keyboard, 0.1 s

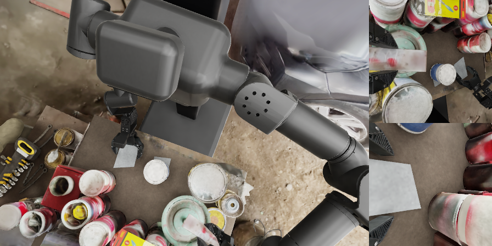R -296 1059 62, -17 70 -70, -98 -2 22, 108. L 68 775 -211, -44 85 28, 53 -1 85, 45. Camera 1069, 0 97 22, 100 0 0

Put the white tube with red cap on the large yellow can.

R> f1 L> x18
